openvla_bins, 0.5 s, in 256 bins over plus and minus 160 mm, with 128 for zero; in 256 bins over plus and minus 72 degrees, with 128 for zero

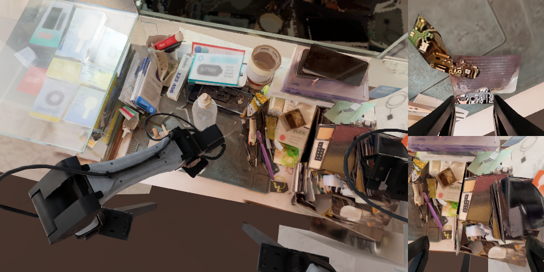R 373 59 442, 12 -26 96, 98 17 -7, 98. L -44 86 737, 0 25 97, 70 69 -18, 41. Camera 776, 0 -25 -97

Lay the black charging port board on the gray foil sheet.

128 128 128 128 128 128 255 128 128 128 128 128 128 78
